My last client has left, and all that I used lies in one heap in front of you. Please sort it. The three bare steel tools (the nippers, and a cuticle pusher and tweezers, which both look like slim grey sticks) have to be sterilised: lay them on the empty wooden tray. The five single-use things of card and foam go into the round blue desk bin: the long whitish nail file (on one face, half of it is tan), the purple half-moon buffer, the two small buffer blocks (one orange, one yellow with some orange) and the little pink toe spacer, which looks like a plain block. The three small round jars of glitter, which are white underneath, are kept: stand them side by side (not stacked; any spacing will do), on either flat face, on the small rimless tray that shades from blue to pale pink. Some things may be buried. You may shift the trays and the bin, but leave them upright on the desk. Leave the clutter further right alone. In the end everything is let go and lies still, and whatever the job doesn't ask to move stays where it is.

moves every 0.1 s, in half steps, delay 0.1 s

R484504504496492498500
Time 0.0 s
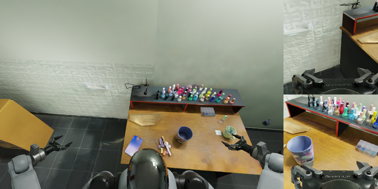C552 R649750351458559569586501551102e628720225 L357748352540557572588498452102e378720225

R469510508493486495500
R451514514489478493500
R439518515487472491500e529444527
R436518518487470489500e532438530
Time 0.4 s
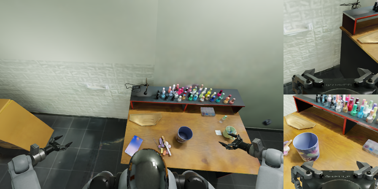C552 R640752353452565559578502562102e631716229 L357748352540557572588498452102e378720225

R437522515487472489500
R437520515489472489500
R437518515489472489500
R437518515489472489500e525462545
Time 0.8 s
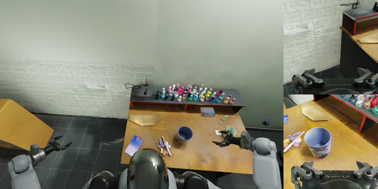C552 R628756356448573543565502576102e637708236 L357748352540557572588498452102e378720225

R437518515490472487500e524462550
R437518513490472487500
R439516513490472487500
R461510511495482493500
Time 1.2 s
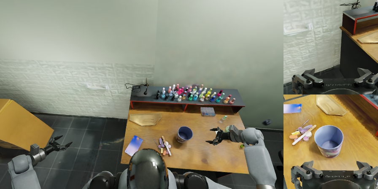C552 R617760359448580530552502585102e640703244 L357748352540557572588498452102e378720225

R467508510497486494500
R471510507495486493500
R465508508495484493500
R471506507497488494500
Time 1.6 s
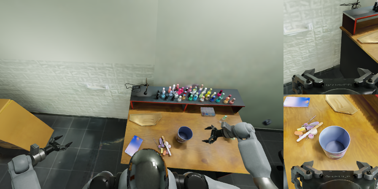C552 R610762361450584521541503591102e643702252 L357748352540557572588498452102e378720225

R482504504498492498500
R486504504498494498500
R488504503500494496500
R486504502500494496500
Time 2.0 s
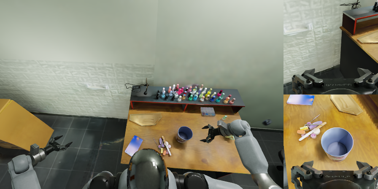C552 R607763361451585517537503593102e643701255 L357748352540557572588498452102e378720225

R486504502498494498500
R488504503498494498500
R489504505500494498500
R490504503500496498500
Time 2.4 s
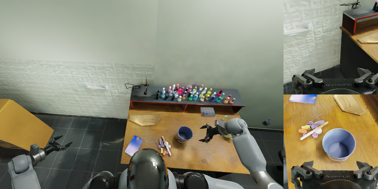C552 R604763362451586515534503594102e644701257 L357748352540557572588498452102e378720225

R494502501
hold
hold
hold
R488504499498490498460
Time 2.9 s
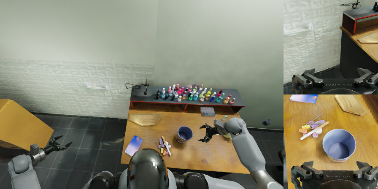C552 R604763362451586515533503594102e644700259 L357748352540557572588498452102e378720225

R478508501498480496460
R466512502499470492460
R462514500499466492460
R456514501499462492460
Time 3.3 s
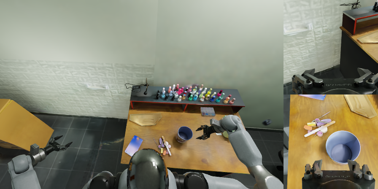C552 R598765362454588505515503599051e645699266 L357748352540557572588498452102e378720225

R456516501499462492472
R456516499499462492487
R456516499499462492500
R456514499499462492500
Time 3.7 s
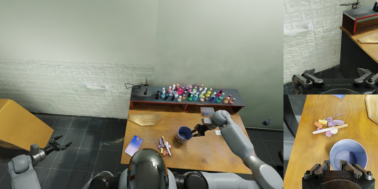C552 R590768362459591494491503600023e645698276 L357748352540557572588498452102e378720225

R456514499501462492500
R458514501501462492500
R458516499501462492500
R456518499503462492500
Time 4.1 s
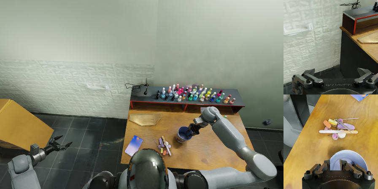C552 R580772361468594484462503593023e643696290 L357748352540557572588498452102e378720225

R454518499503462492500e484474556
R452520500503462494500e483470558
R454520501505462493500
R454524501505462493500
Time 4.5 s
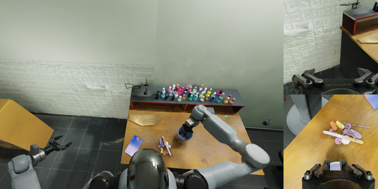C552 R571776361478596480439503579023e640693301 L357748352540557572588498452102e378720225

R450526500505462493500
R447528498505462493500e471470560
R447526498505462495500e467462560
R454524499505462493500
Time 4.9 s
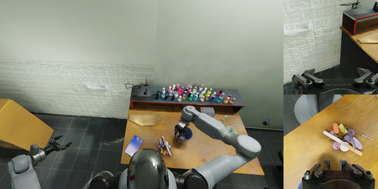C552 R561782361488597479420503560023e635690313 L357748352540557572588498452102e378720225

R454524501507462495500
R450526500508462497500
R451526498506462497500e456472555
R449526498506462497500e450466556
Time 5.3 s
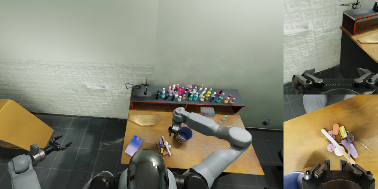C552 R553786361495598482408503540023e628687322 L357748352540557572588498452102e378720225

R456524501507462495500
R452526500508462497500
R449528498508462497500
R449526496508462499500
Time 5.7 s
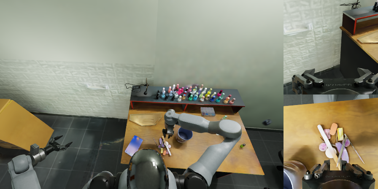C552 R543792362503599489401504511023e618683333 L357748352540557572588498452102e378720225

R447526496506462501500e454496540
R449526498506462501500e456500537
R456524499506464499500
R470516498504478500500
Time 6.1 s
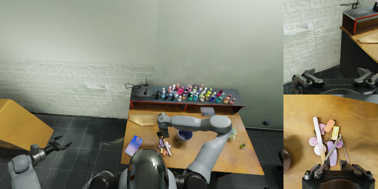C552 R534797362504600495401504484023e611684340 L357748352540557572588498452102e378720225

R473512497504482502500
R474512501504482502500
R473512495502482502500
R480510498502484502500
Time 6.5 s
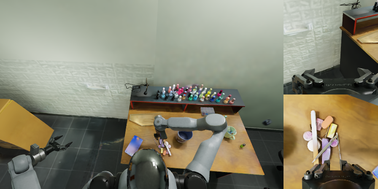C552 R529800362504600499404504472023e607685343 L357748352540557572588498452102e378720225

R488508499500490500500
R488506497500492500500
R488506501502492502500
R488506501502492502500
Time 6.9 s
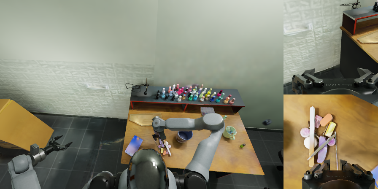C552 R527801362504600500406504466023e604686345 L357748352540557572588498452102e378720225

R488504497500492500500e485488508
R486504498500492500500e481486508
R492504503502494500500
hold
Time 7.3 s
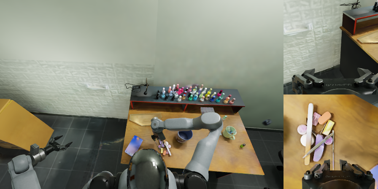C552 R524802361503600501408504461023e602685346 L357748352540557572588498452102e378720225

hold
hold
hold
R505516495
R509534493
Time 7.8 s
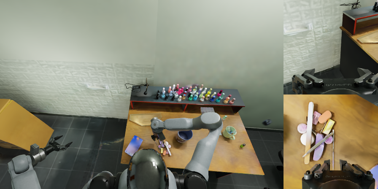C552 R524803362503600502408504460023e602686347 L357748352540557572588498452102e378720225

R509542491
R507538495
R506530497
R504522498e491496505
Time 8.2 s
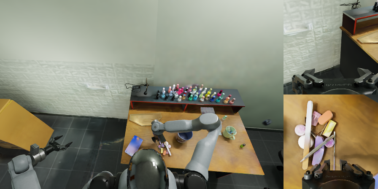C552 R526810360503600501408504460023e602689347 L357748352540557572588498452102e378720225

R502518500e487492506
R503514506
R501512506
R500512502
